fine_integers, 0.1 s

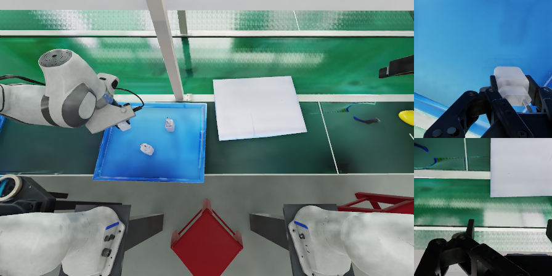R 347 -431 399, 47 1 -88, -2 100 0, 88. L 385 341 65, 0 0 -100, -46 89 0, 39. Camera 71 3 713, 36 -1 -93, 0 -100 0
34651,-43104,39943,-291,26508,55,8760,38479,34066,6542,7493,-30481,-1,3919

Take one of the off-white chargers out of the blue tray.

34652,-43105,39945,-292,26508,55,8760,37270,41329,10166,4836,-31027,8,0
